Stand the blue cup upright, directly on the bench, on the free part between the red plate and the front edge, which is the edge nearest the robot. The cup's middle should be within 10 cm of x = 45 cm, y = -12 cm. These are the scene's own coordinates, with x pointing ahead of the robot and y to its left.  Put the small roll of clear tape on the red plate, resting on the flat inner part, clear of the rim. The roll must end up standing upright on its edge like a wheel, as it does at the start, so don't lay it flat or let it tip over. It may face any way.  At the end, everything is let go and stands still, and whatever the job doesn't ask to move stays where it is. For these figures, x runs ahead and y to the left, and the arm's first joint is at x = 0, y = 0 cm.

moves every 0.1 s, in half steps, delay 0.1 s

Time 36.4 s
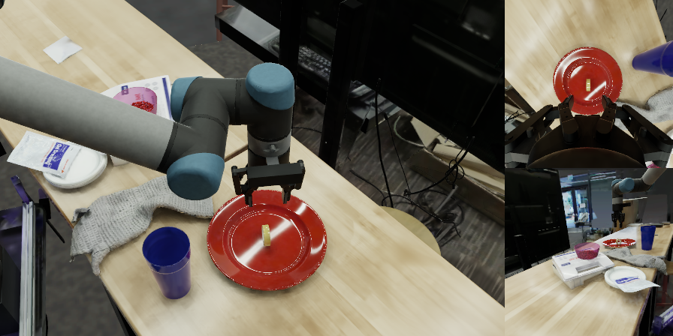C548 R505697402500600500401500489060

R498504500
R498504500
R498506500
R498504500
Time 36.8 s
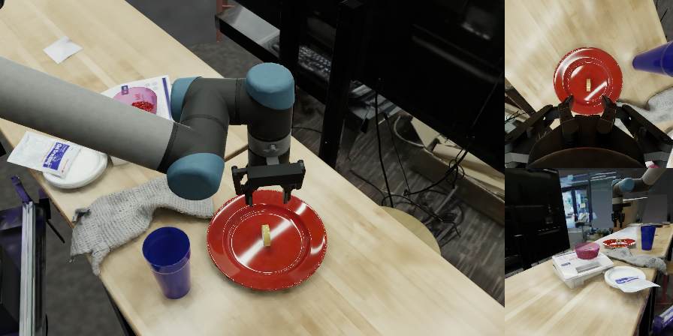C548 R506697402500600500401500489060

R498504500
hold
hold
hold
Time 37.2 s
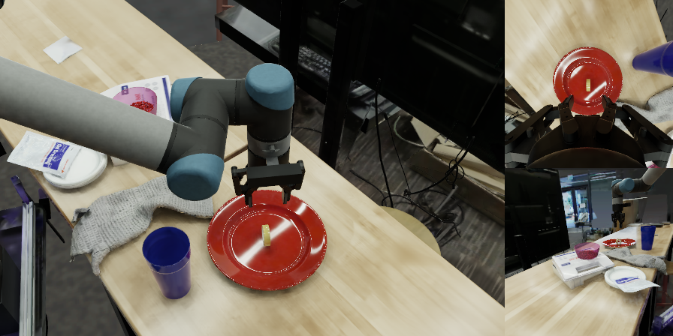C548 R505698402500600500401500489060

hold
hold
hold
hold
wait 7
done
